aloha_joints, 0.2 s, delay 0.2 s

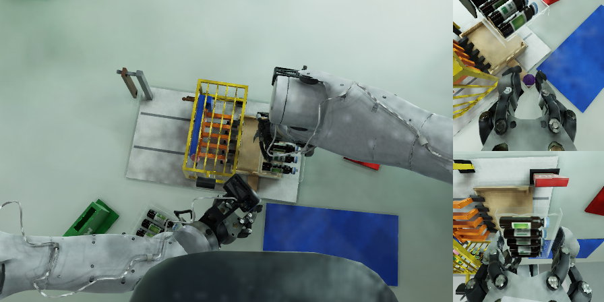R joints 12 -68 -34 -83 58 53 32, 436 -118 82, 3 0 -100, -15 -99 0, 94. L joints 35 -57 16 -110 33 38 -8, 309 -46 54, 53 -62 -58, -76 -65 1, 24. Camera 183 5 1028, 24 0 -97, 0 -100 0
[0.604, -0.989, 0.274, -1.912, 0.580, 0.660, -0.144, 0.20, 0.216, -1.184, -0.588, -1.445, 1.005, 0.919, 0.558, 0.78]

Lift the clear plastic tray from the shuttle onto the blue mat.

[0.592, -0.792, 0.273, -1.964, 0.581, 0.541, -0.073, 0.19, 0.326, -0.955, -0.704, -1.776, 1.063, 0.905, 0.401, 0.65]
